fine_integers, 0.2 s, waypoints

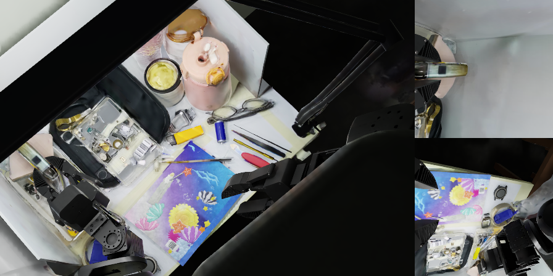R 183 -78 136, 42 57 -71, 83 7 55, 41. L 474 143 82, 94 9 -33, 9 -100 -2, 24. Camera 144 26 1007, 17 -16 -97, -68 -74 0
18273,-7785,13634,-17549,-22882,-11966,4146,47435,14256,8235,-25052,-990,-17823,2424

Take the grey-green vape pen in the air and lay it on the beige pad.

18226,-7734,13665,-17574,-22884,-12001,4152,48122,14436,7900,-25080,-1240,-17805,0
